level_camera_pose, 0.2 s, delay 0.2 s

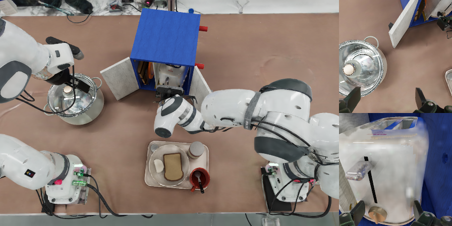R 8 960 509, 11 49 86, 99 1 -13, 77. L -342 664 351, 7 98 16, 92 0 -40, 85. Camera 1036, 0 94 35, 100 0 0
R502740377511549586599501487077 L415666338507598516592500460085

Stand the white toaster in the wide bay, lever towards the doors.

R503741383511549586599500487077 L414666338507598516592500460085
